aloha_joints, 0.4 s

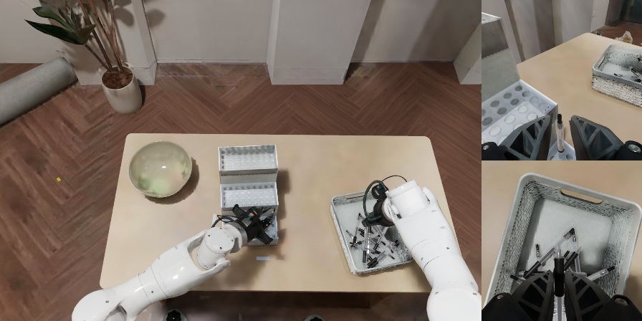R joints 21 -42 -49 -64 82 47 30, 544 -383 145, 23 5 -97, 48 -88 7, 9. L joints 42 -57 -25 -99 -62 32 16, 532 -57 179, 64 -59 -49, -69 -72 -3, 16. Camera 68 8 1300, 50 2 -87, 6 -100 0
[0.729, -0.996, -0.435, -1.730, -1.086, 0.561, 0.276, 0.19, 0.372, -0.740, -0.863, -1.115, 1.436, 0.815, 0.529, 0.10]

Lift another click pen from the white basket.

[0.732, -0.968, -0.454, -1.776, -1.110, 0.585, 0.292, 0.19, 0.468, -0.624, -0.848, -1.335, 1.469, 0.886, 0.310, 0.00]
